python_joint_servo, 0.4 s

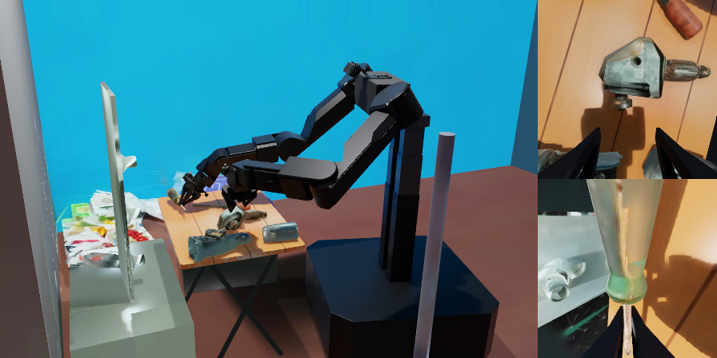R joints -51 -4 6 -32 -78 -37 19, 693 -116 37, 66 24 -71, -66 -27 -70, 7. L joints 56 -32 -67 76 69 -24 -64, 496 103 107, 8 -43 -90, -88 -45 13, 52. Camera 591 1778 817, -11 -93 -34, -99 12 0
right.servo_j([-0.895, -0.067, 0.113, -0.561, -1.362, -0.644, 0.325])
right.gripper.move(0.007)
left.servo_j([0.976, -0.567, -1.178, 1.327, 1.196, -0.418, -1.117])
left.gripper.move(0.052)

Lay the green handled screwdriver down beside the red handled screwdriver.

right.servo_j([-0.892, -0.080, 0.152, -0.503, -1.442, -0.608, 0.277])
right.gripper.move(0.000)
left.gripper.move(0.053)
